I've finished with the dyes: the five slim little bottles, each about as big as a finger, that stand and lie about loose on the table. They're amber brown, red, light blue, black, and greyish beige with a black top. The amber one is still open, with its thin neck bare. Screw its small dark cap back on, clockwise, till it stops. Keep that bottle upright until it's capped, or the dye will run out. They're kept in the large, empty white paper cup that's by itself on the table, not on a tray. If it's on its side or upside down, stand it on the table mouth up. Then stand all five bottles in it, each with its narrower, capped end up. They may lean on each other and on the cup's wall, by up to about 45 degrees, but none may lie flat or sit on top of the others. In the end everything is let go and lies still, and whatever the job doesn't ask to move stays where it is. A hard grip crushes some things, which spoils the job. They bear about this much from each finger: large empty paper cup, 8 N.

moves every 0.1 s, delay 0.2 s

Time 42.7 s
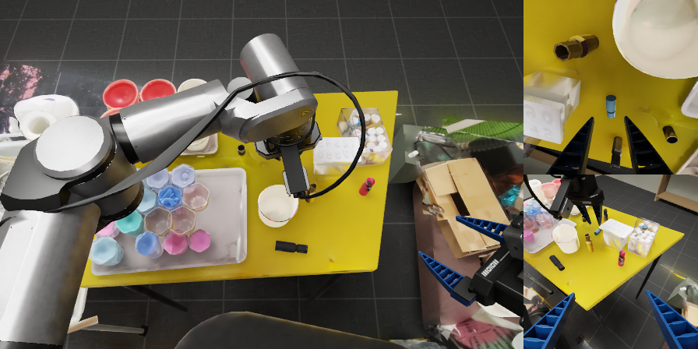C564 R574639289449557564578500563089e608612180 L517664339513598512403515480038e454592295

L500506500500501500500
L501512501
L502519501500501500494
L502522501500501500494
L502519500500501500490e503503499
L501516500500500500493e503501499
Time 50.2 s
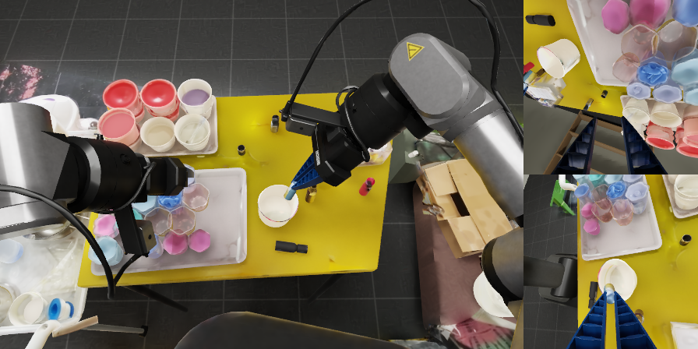C564 R516645313445580475497527596008e577587269 L467637316534587536406533509031e385567261

R494504497514472493500 L456499502482471498500
R494504497514471493500 L456500502483471498500
R493503497513470494500 L464501502486476498500
R493503497513471495500e486482501 L472501501489482499500
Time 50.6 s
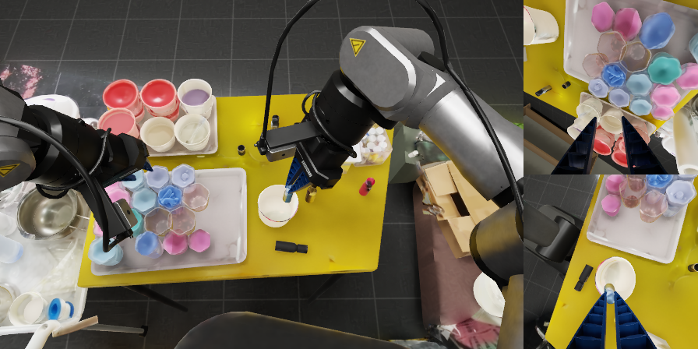C564 R514647312465590474458510590008e568579272 L448637317523594524414531461031e384565257

R494503498511477496500e491481499 L485501500494490500500
R498502499508483495500 L496501499498497500500
R499500500504492497500 L500502498
L500502499
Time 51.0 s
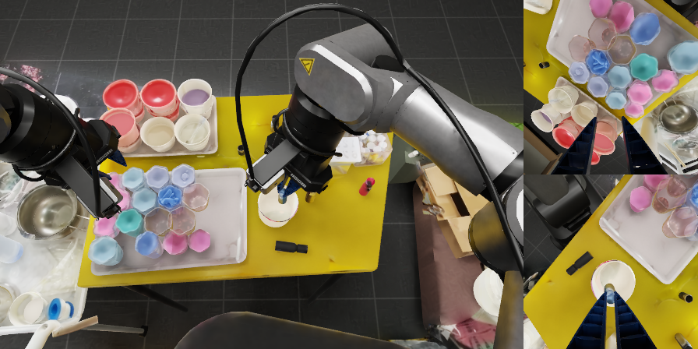C564 R512648311480596479428501570008e563574272 L439637318520596517425526440031e384565256

L499502499
L500502499
L500501499
hold
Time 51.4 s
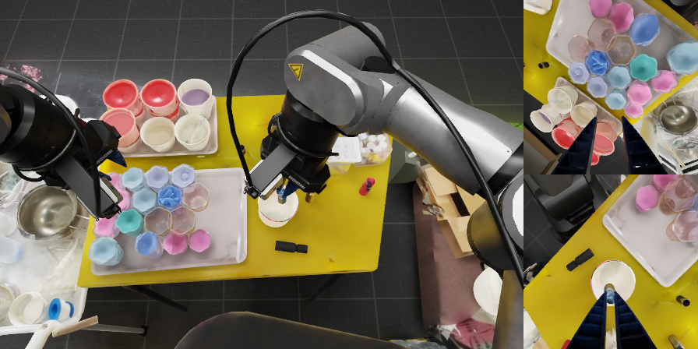C564 R511648311483596480425500566008e562573272 L439637317520597517425526440031e384565256

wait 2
R494503494
R487505487
R490514490
R497523496
R500529498e497506502
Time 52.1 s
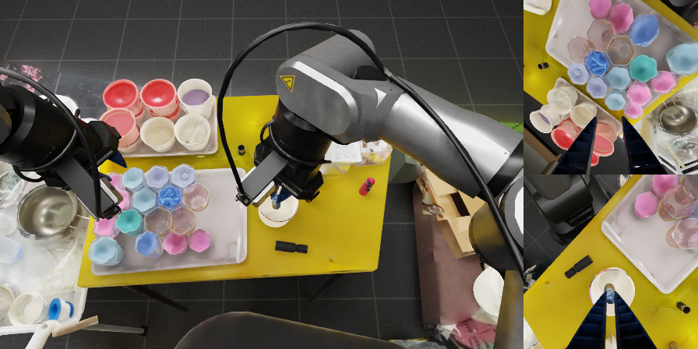C564 R508650309483597481425500567008e562573272 L439637317520597516425526440031e384565256

R500530497e495506502
R502525499
R500522499
R499519499
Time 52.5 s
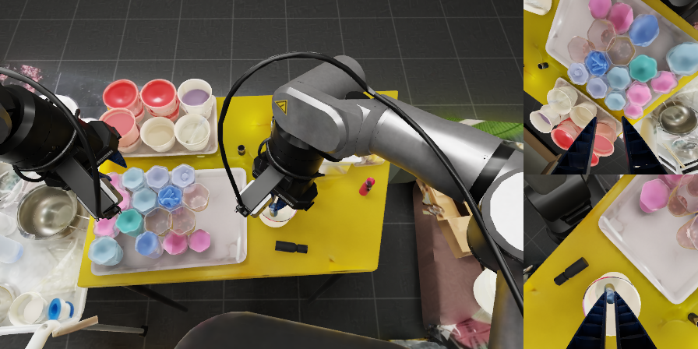C564 R508660308483597481425500567008e561576273 L439637317520597516425526440031e384565256

R500516499
R501509499500499500514
R500504499500499500511
R499502500500500500506
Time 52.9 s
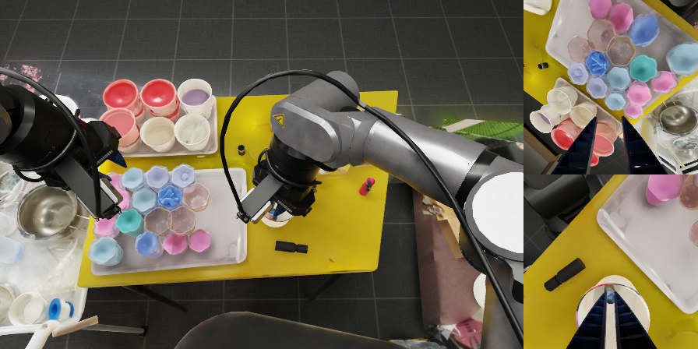C564 R508667308483597481425500566010e561579274 L439637317520597516425526440031e384565256

hold
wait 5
R500490500
R500481500
R501467501
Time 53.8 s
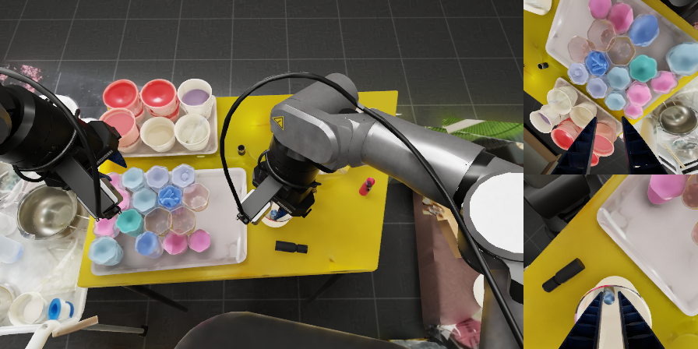C564 R508667308483597481425500566018e561579274 L439637317520597516425526440031e384565256

R503459501500502501500
R525471509499515504505
R547488515498527507505
R562500518497533508508
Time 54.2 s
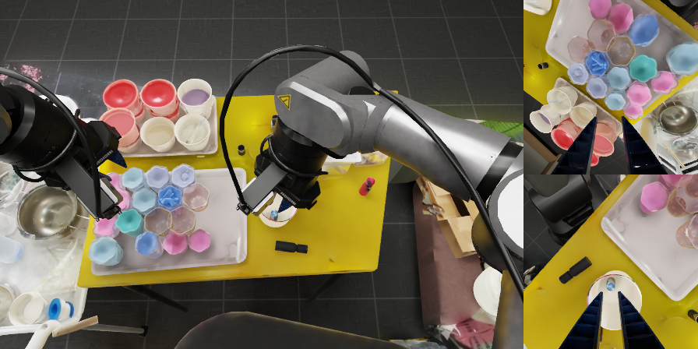C564 R510655308481596481428500570019e565574272 L439637317520597516425526440031e384565256

R561502516497533509505
R561503516497533508508
R561503515496534508505
R558502515497532508507
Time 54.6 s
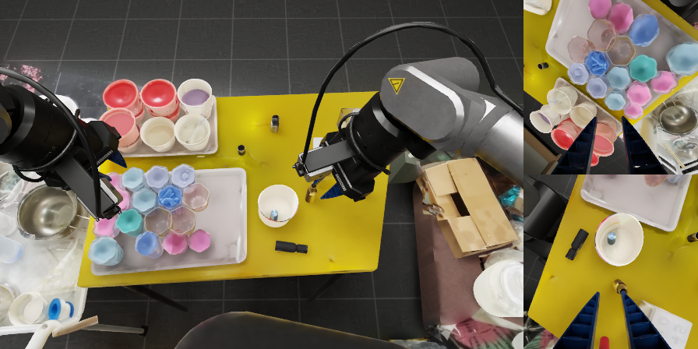C564 R533654316463592491467496594028e585574264 L439637317520597516425526440031e384565256

R556502515497530507505
R541502511498522505505
R529502507499515504500e513509489
R513500503499507503500e507507494
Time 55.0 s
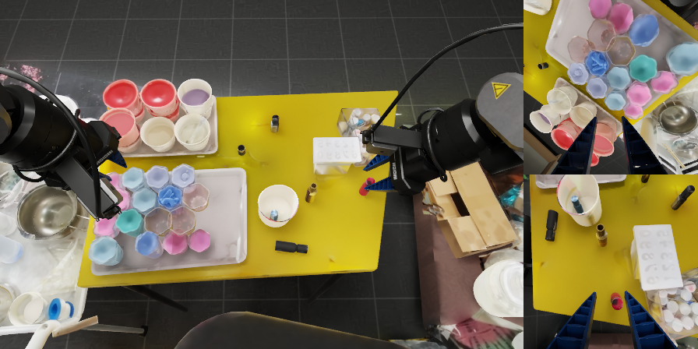C564 R555655321453588506510499599036e597576255 L439637317520597516425526440031e384565256

R504499501
hold
hold
hold
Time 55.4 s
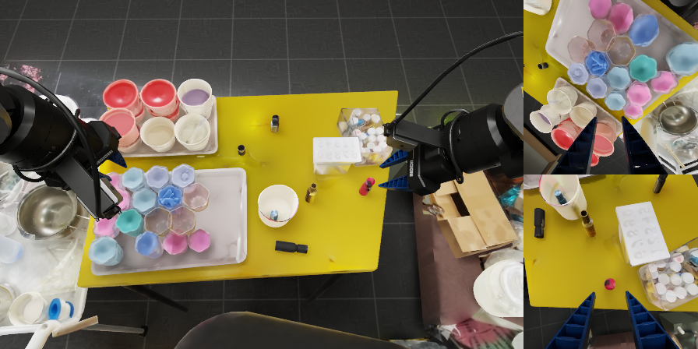C564 R561655323451587510520500598038e600578252 L439637317520597516425526440031e384565256

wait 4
R498506500
R496512500
R494518500500500499496
R494521500
R495519500500500500492
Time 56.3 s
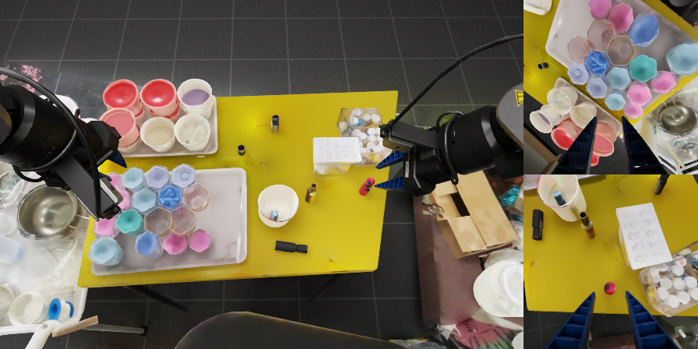C564 R559657323450586510520500598037e599580253 L439637317520597516425526439031e384565256

R496516500500500500494
R499510500500500500487
R501505500499500499487
R502502500500501499487
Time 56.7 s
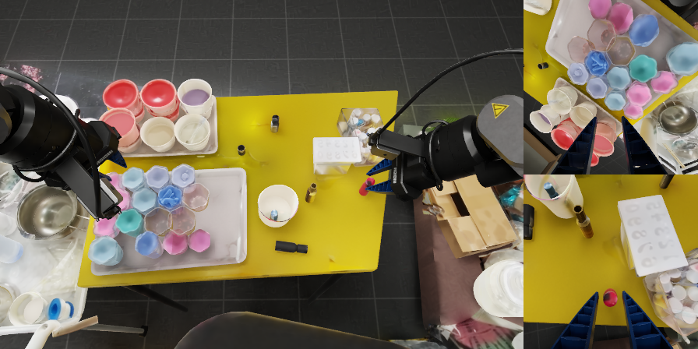C564 R557664323450586510519500598027e598582254 L439637317520597516425526439031e384565256

R501501500500500500489
R502501500500500500491
R502501500500500500493
R500501500500500500495
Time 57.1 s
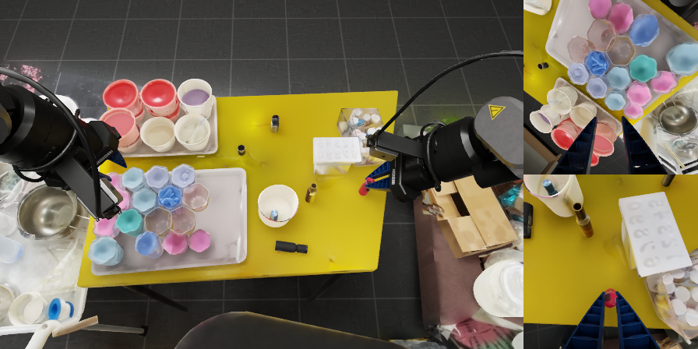C564 R557664323451587510519500598012e598583254 L439637317520597516425526439031e384565256

R500501500500500500495
R500491500500500500504
R500481500
R491463498500498500500
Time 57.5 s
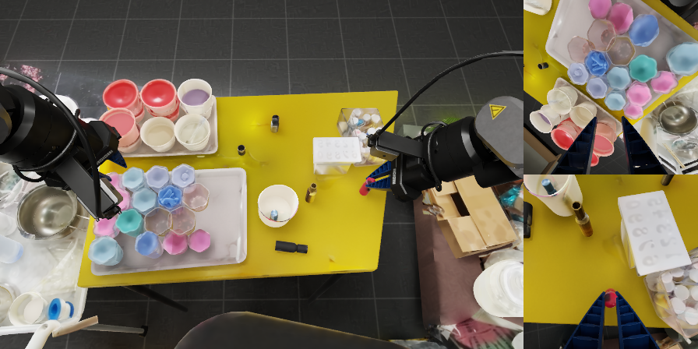C564 R557664323451587510520500598012e598582254 L439637317520597516425526439031e384565256

R482452496501497500500
R465453493502493500500
R453460488501491500500
R442473485501489500500
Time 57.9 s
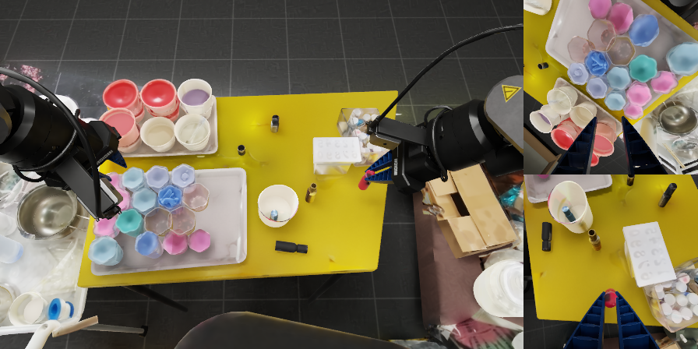C564 R551651322451587508517501599012e598576254 L439637317520597516425526439031e384565256

R439483484501488500500e485498513
R441495483501489500500e483506516
R443502483500489501500
R460508487500492500500
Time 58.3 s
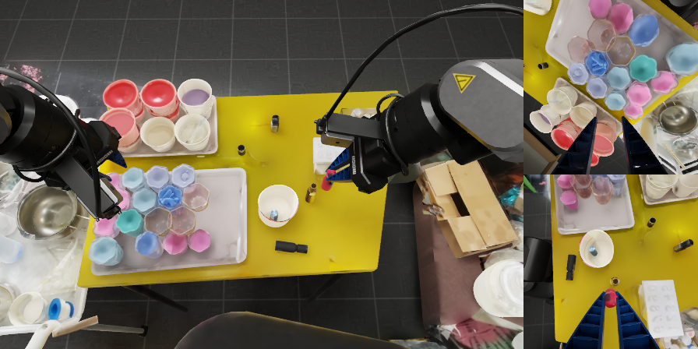C564 R529641316450587502504500600012e593571257 L439637317520597516425526439031e384565256

R473509493500495500500
R489506497
R497502499
hold
